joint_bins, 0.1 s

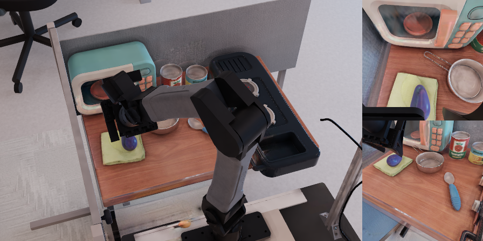R joints 30 86 48 -14 17 20, 320 143 68, 65 4 -75, 6 -100 0, 69. Camera -486 266 999, 64 -21 -74, -31 -95 0

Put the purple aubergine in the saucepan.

128 132 126 130 128 128 238
